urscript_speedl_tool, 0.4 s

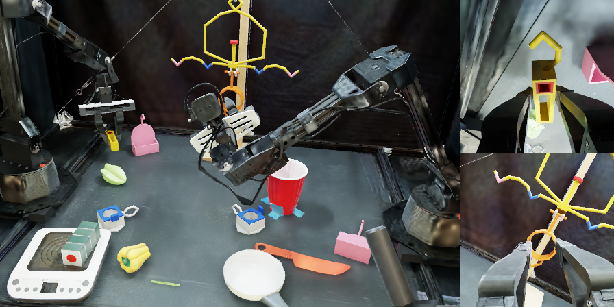R -9 367 916, -15 -26 95, 87 -49 0, 25. L -317 563 1101, 10 97 -21, 92 -1 39, 19. Camera 618, 2 47 88, 100 -4 0

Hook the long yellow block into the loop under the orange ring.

speedl(in_tool([0.000, 0.000, 0.000, 0.00, 0.00, 0.00]), a=5) # right
rq_move(152) # right
speedl(in_tool([-0.093, 0.050, -0.037, -0.27, 0.40, 0.47]), a=5) # left
rq_move(254) # left
